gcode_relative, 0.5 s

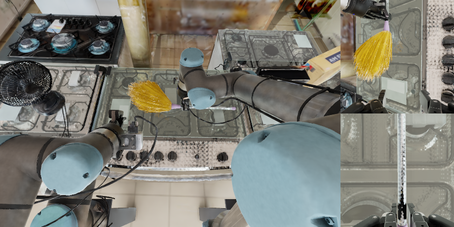R 474 -69 66, 0 0 -100, -100 0 0, 20. L 285 159 238, 59 0 -81, -81 0 -59, 59. Camera 55 10 763, 48 -2 -88, 0 -100 2

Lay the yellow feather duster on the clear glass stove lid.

T1 G91 G1 X-0.2 Y-1.2 Z46.3 A0.0 B0.0 C0.0 S45.5
T2 G91 G1 X0.0 Y0.0 Z0.0 A0.0 B0.0 C0.0 S59.8
